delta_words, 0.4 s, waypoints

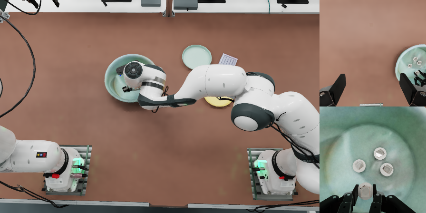R -148 985 460, -12 96 24, 90 0 44, 32. L -480 621 671, 5 100 3, 100 -5 0, 89. Camera 1038, -1 94 33, 100 1 0

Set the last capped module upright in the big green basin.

R left 5 down 26 away 8 tipaway 0 close 12
